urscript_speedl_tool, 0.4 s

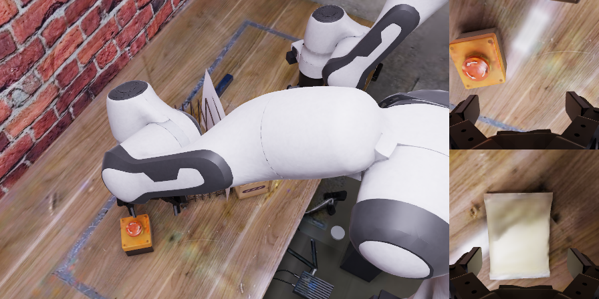R 241 941 764, 1 100 0, 93 -1 37, 85. L -154 834 368, 3 97 -25, 100 -2 5, 85. Camera 996, 0 84 54, 100 0 0

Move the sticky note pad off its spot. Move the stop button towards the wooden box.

speedl(in_tool([0.001, 0.000, 0.003, 0.01, 0.01, 0.00]), a=5) # right
rq_move(0) # right
speedl(in_tool([0.033, -0.060, 0.028, -0.01, -0.06, -0.13]), a=5) # left
rq_move(0) # left
